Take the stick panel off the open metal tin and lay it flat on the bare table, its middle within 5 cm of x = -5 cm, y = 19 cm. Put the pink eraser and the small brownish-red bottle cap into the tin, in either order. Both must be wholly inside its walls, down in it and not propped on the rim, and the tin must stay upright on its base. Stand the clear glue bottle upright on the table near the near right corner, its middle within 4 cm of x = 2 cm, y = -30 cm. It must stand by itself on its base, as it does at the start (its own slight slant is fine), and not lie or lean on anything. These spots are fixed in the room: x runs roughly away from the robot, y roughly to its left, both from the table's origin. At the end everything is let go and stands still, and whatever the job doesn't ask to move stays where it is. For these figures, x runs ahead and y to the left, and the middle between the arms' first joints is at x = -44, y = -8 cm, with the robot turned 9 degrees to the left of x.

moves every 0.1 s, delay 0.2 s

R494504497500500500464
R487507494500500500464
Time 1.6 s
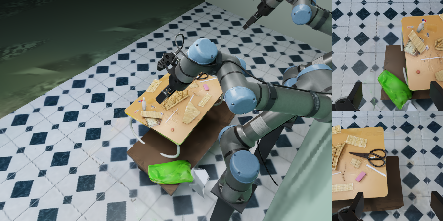C547 R613666567461586531563500578087 L501668424463588531562499578088

R470517486500500500466
R457523480500500499483
R445531473
R441532472
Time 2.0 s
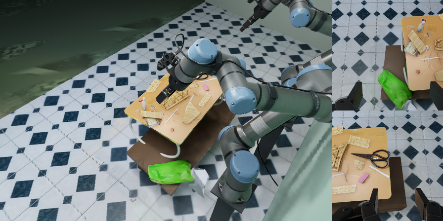C547 R607670564461586531563500578052 L501668424463588531562499578088

R439534471499500499500
R439534471
R439534471
R439534471
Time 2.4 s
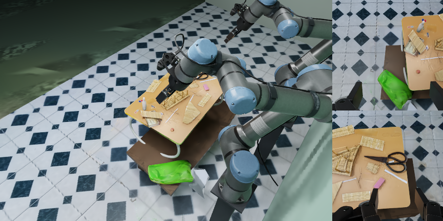C547 R585682553462587531563500578052 L501668424463588531562499578088

R439534471499500499500
R439534471
R438533471
R439533471
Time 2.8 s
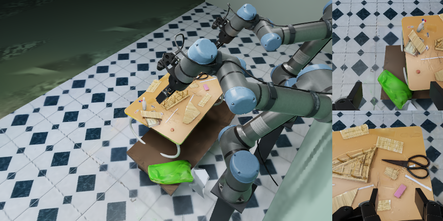C547 R563695542463588530563500578052 L501668424463588531562499578088

R439533471500500499500
R439533471
R438533471499500499500
R438533470
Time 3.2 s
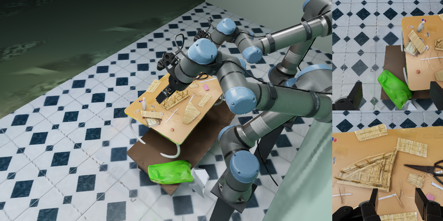C547 R540707531463588530563500578052 L501668424463588531562499578088

R438533471
R438533470500500499500
R438534471
R439533470499500499500
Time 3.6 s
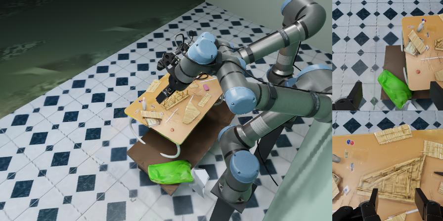C547 R517719521464589529563500578052 L501668424463588531562499578088

R439534471
R439534470
R442532472500500499500
R446530474
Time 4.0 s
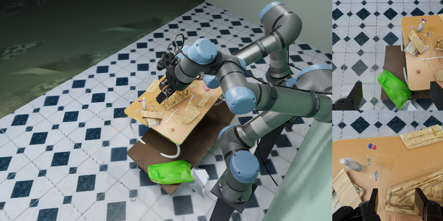C547 R495732510465589528563500578052 L501668424463588531562499578088

R462522482
R474516487
R489507495
R495503498
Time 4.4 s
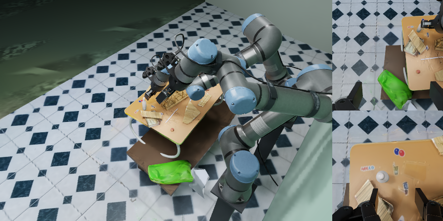C547 R477741501466590528563500578052 L501668424463588531562499578088

hold
hold
R493506498501500498500
R487511495502500497500
R482527501502500498500
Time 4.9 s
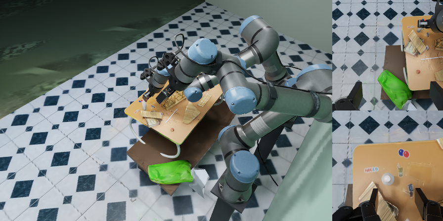C547 R475743500466590528563500578052 L501668424463588531562499578088

R482540509
R486538512
R490526509
R496510504500500499460
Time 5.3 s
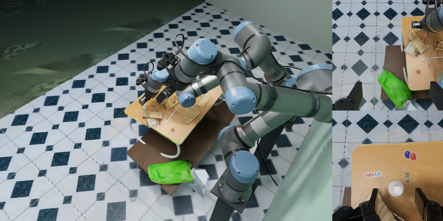C547 R469753501468590530563497578052 L501668424463588531562499578088

R498504502500500499460
R500499500500500500460
R500500500500500500467
R500500500500500500476
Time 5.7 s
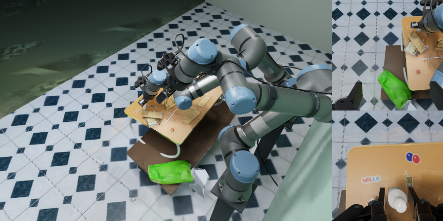C547 R468757503468590530563496578028 L501668424463588531562499578088

R501500500500500500477
R500500500500500500477
hold
hold
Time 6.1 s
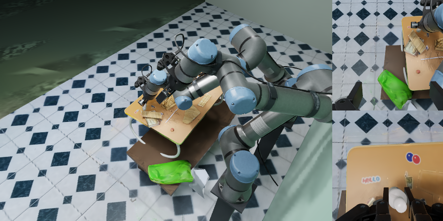C547 R468757503468590530563496578023 L501668424463588531562499578088

hold
hold
hold
hold
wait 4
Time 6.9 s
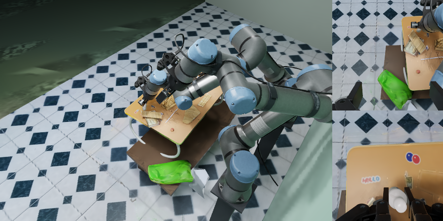C547 R468757503468590530563496578023 L501668424463588531562499578088

hold
hold
hold
hold
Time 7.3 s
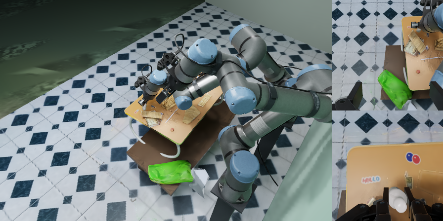C547 R468757503468590530563496578023 L501668424463588531562499578088

R500492500
R500484500
R504461501
R507443503
R522434510
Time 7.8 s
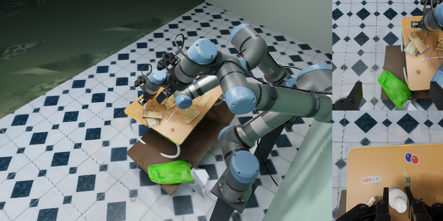C547 R468754503469590530563496578023 L501668424463588531562499578088

R534437516
R553454524
R562470527
R569487531
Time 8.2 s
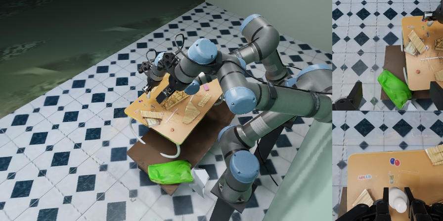C547 R477733507469590530563496578023 L501668424463588531562499578088

R569493531
R570497531
R570497531
R570497531
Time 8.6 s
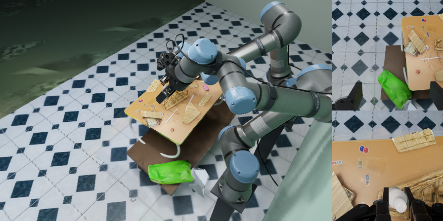C547 R502728518469590530563496578023 L501668424463588531562499578088

R569498531
R570498531
R569498531
R570498531
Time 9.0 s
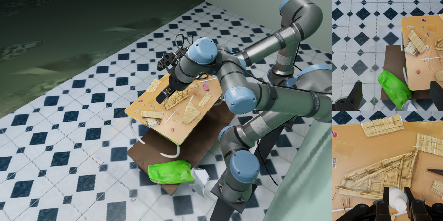C547 R527728529469590530563496578023 L501668424463588531562499578088

R570498531
R570498531
R570498531
R570502531
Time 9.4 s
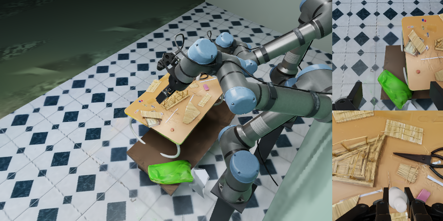C547 R553728541469590530563496578023 L501668424463588531562499578088

R569505531
R564521528
R558534526
R541553518
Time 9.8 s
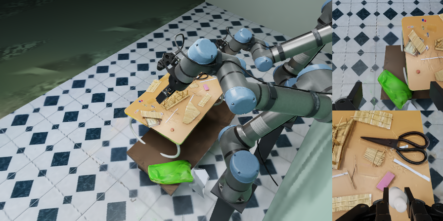C547 R579730552468590530563496578023 L501668424463588531562499578088

R528560512
R513554504
R507540502
R501523501
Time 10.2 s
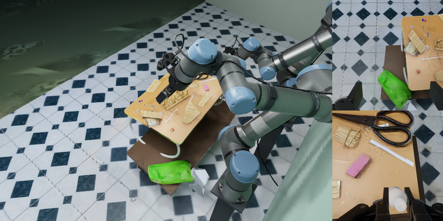C547 R593748559468590530563496578023 L501668424463588531562499578088

R501515501
R501505500
R501502500
hold
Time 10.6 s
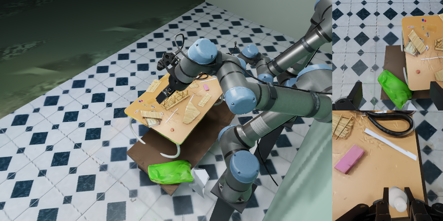C547 R593757559468590530563496578023 L501668424463588531562499578088

hold
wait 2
R501500500500500500527
R501500500500500500527
R500500500500500500527
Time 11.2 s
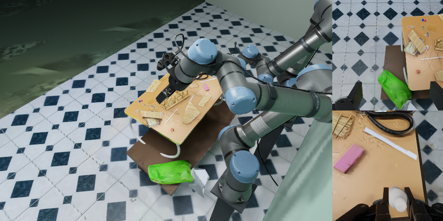C547 R594757559468590530563496578023 L501668424463588531562499578088

R500500500500500500517
hold
hold
hold
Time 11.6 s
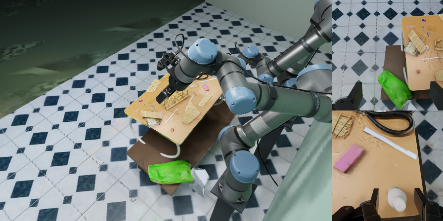C547 R594757559468590530563496578050 L501668424463588531562499578088

R502494497
R505487495
R511468489
R515455486
R506442482
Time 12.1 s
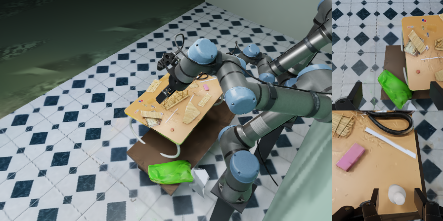C547 R595754558469590530563496578050 L501668424463588531562499578088

R496442481
R469461474500499500512
R449484470499498499512
R435502466498496496511
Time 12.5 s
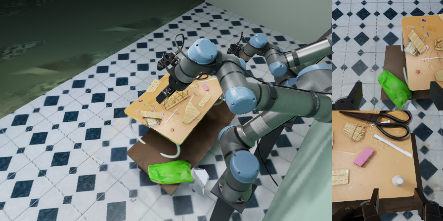C547 R596735551468590530563496578050 L501668424463588531562499578088

R435503467497494495500
R435504466497492494500
R435504466497492494500
R435504466497492493500
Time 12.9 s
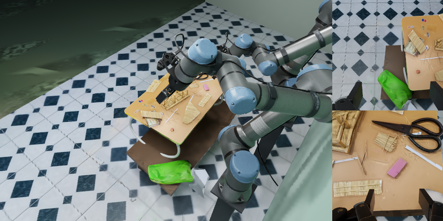C547 R574733539471592526558496581061 L501668424463588531562499578088

R435504466496492493500
R435504466496492493500
R435504466496492493500
R436504466496492493500
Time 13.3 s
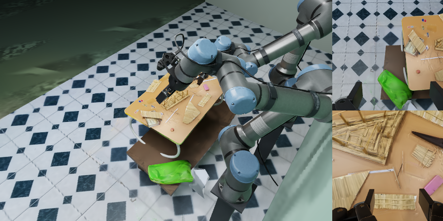C547 R550735527477595519549495587061 L501668424463588531562499578088

R436504466496491493500
R436505466496491493500
R435505466497491493500
R436504465497492493500
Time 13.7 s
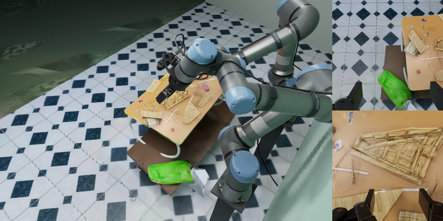C547 R526736514483598512539496592061 L501668424463588531562499578088

R436504465496492493500
R436504465496492493500
R436504465496492493500
R441503466497492494500
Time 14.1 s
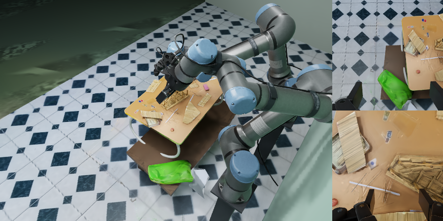C547 R502737502491599506529497596061 L501668424463588531562499578088

R446504469497493494500
R462504478498495496500
R473503485498497497500
R489502493
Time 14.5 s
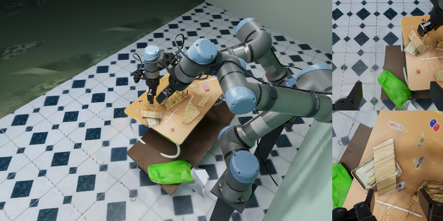C547 R481737490498600501520499598061 L501668424463588531562499578088

R495502496
R501502499
hold
hold
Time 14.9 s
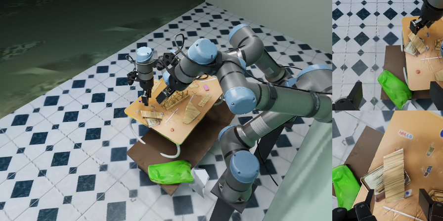C547 R476738487500600500518500598061 L501668424463588531562499578088

hold
R495505501
R490509502500499500500
R481525504
R476537506500498500500
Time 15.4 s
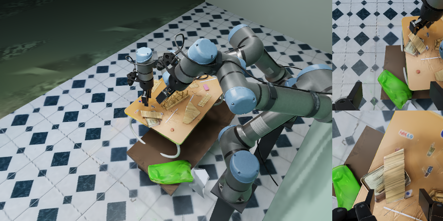C547 R475739487500600500517500598061 L501668424463588531562499578088

R478550506500498500500
R484553504500497500500
R493544502
R498534502
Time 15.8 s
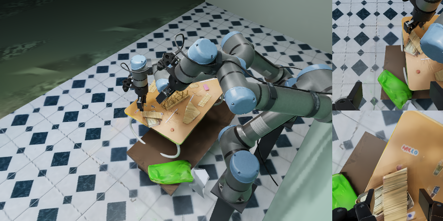C547 R468752489500600500515500599061 L501668424463588531562499578088

R501521502
R501517501
R500509501500500500460
R500505501500500500460
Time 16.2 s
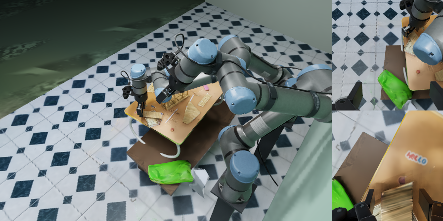C547 R467763489500600500514500599061 L501668424463588531562499578088

R500501501500500500460
R501502501500500499460
R501502501500500499460
R500501501500500499460
